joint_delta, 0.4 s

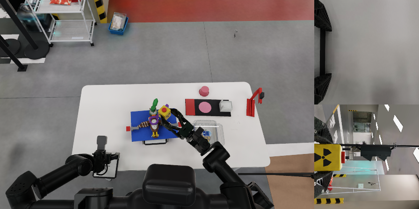R joints 1 -36 26 -120 -30 -4 9, 457 -16 290, 68 72 16, 73 -68 0, 48. L joints -21 83 -60 -125 98 21 41, 329 314 -3, 42 -3 -91, -8 -100 0, 81. Camera 1 41 1280, 45 -2 -89, -3 -100 1

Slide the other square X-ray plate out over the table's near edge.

R482566546571562422513456 L500500500500500500500499
